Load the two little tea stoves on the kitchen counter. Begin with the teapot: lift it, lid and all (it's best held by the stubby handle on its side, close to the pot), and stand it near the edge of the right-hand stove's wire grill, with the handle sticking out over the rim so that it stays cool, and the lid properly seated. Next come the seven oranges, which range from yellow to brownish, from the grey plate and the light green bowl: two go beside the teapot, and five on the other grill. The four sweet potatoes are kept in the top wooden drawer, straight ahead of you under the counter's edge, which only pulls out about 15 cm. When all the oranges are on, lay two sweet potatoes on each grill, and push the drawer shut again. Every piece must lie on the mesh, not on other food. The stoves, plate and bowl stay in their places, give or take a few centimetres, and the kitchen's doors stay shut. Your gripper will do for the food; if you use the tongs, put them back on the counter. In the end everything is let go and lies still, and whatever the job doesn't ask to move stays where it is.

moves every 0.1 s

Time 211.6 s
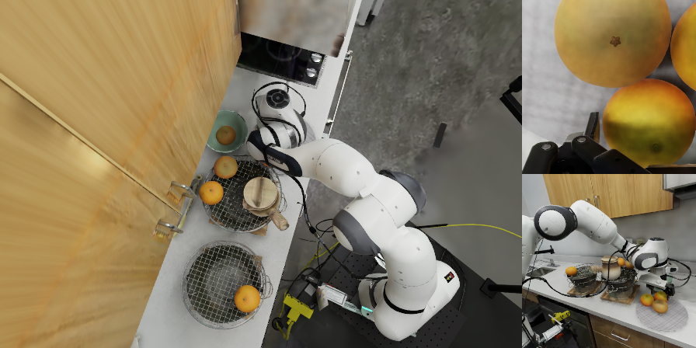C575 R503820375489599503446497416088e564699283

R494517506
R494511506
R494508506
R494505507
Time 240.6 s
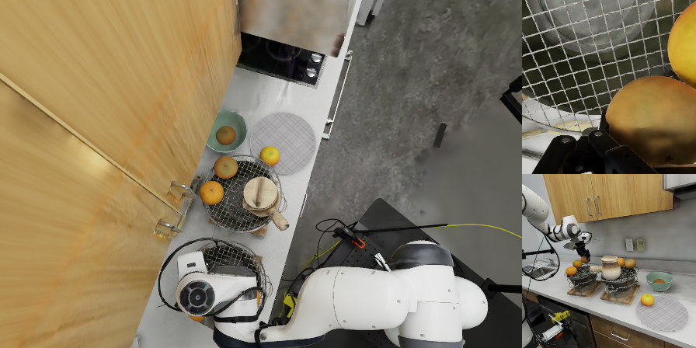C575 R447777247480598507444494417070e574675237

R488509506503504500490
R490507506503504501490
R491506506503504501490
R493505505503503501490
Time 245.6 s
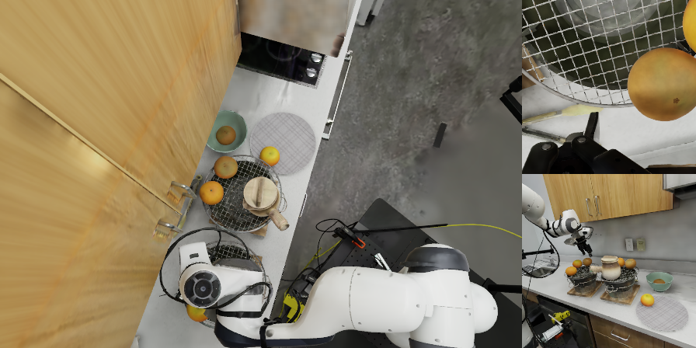C575 R450766254477597508444494417088e580673234

R542480535502495503500
R532487525502496503500
R531488525502496503500
R530487526502496503500
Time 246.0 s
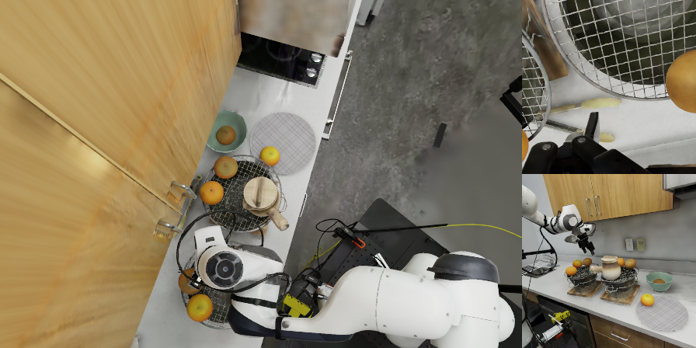C575 R459761262475596508448494415088e590671231

R532485531502495504500
R525488526502496503500
R525487528502496503500
R525486529502496503500
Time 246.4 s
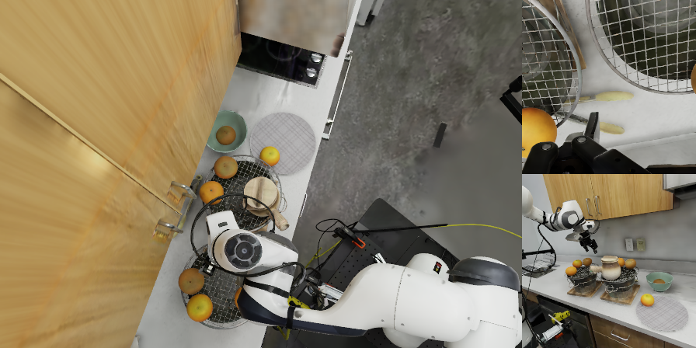C575 R466756270472596508452493413088e596671228

R527484534502495503500
R522488527501496502500
R520488529501496501500
R518487532501495501500
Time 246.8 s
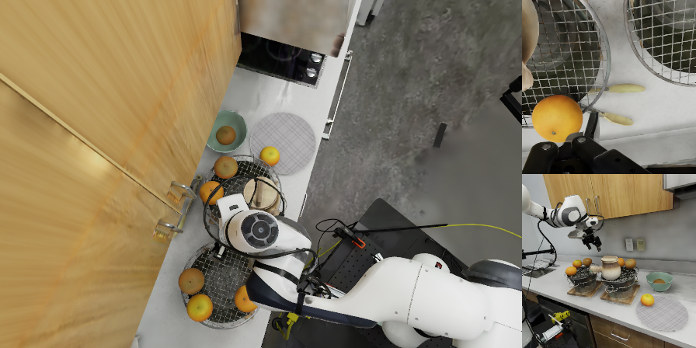C575 R471751279469595508455493411088e600671228

R517485538502494501500
R513488530501496501500
R508487533501495500500
R504486535501495499500
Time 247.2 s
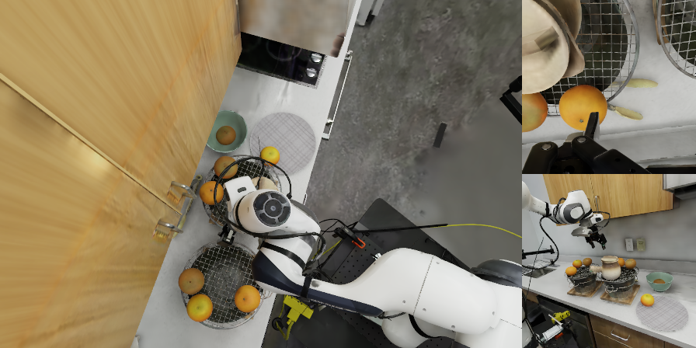C575 R476748289468594508460494409088e602671228

R501485543501494499500
R499489535500495499500
R497494539500495498500
R496497542500494497500
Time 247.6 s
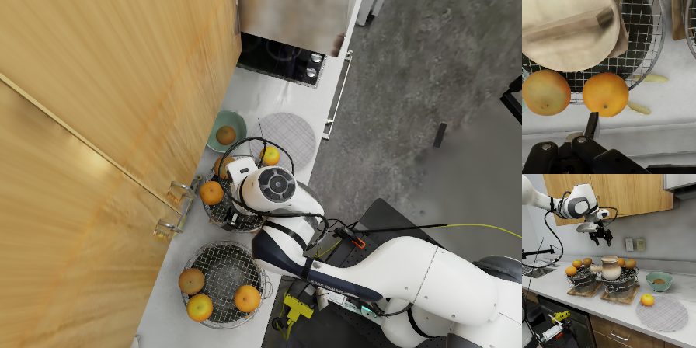C575 R478743299468595507464495407088e600671231

R496498549500494497500
R495499540500495498500
R498502542500495498500
R501505543500494498500
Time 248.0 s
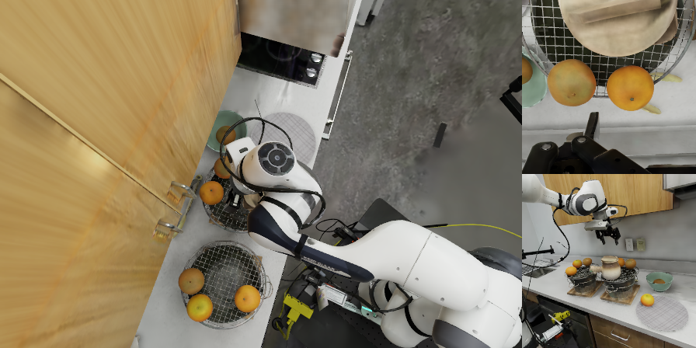C575 R479743310470595506469496405088e596671235

R504506548500494498500
R503505539500495498500
R505508540500495498500
R507510540500494498500
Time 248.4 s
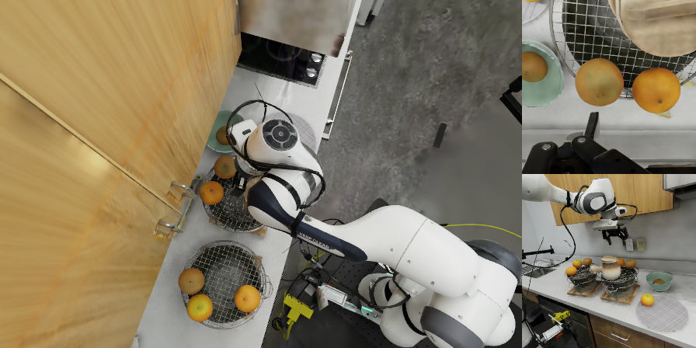C575 R483744321470595504474496404088e593671239

R510513545499494498500
R508511537499495498500
R509514538500495498500
R510516538500494499500
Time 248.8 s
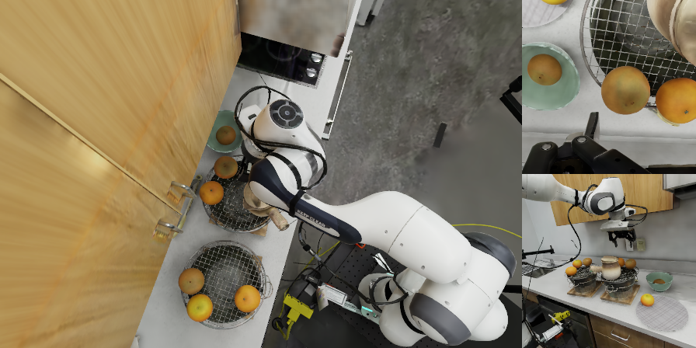C575 R487747331471596502479496402088e590672243

R514520542500493499500
R511516534500495499500
R512520534500494498500
R512523534500493499500
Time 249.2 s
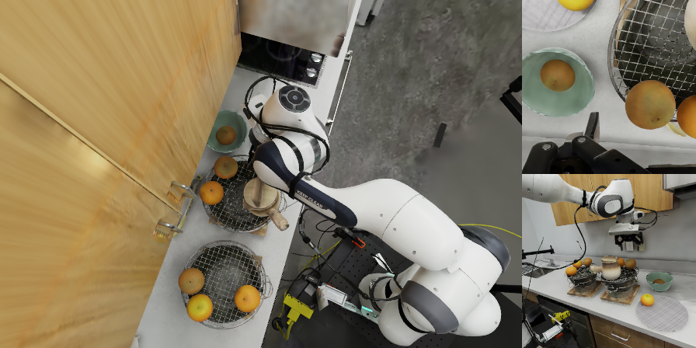C575 R492752339471596500485496401088e587673247

R515527537500492499500
R512523531500494499500
R512527530500494499500
R512531528500493499500
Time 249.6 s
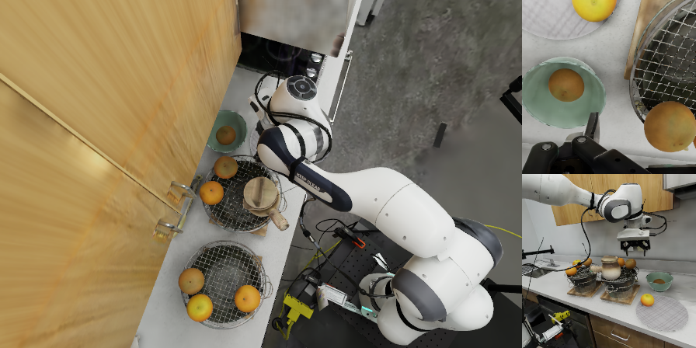C575 R497759346472596497492495400088e585674251

R514536529501492499500
R511529525501494499500
R510533525502494500500
R509536524502493501500
